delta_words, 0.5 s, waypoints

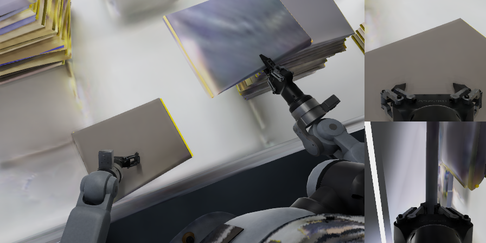R 236 711 523, -51 0 86, -1 100 -1, 13. L -223 1051 339, 3 78 63, 100 0 -5, 102. Camera 1068, 0 91 40, 100 0 0

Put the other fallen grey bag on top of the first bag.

R right 120 down 15 away 107 cw 7 tipright 1 close 13 L right 128 down 3 near 19 tipnear 4 ccw 3
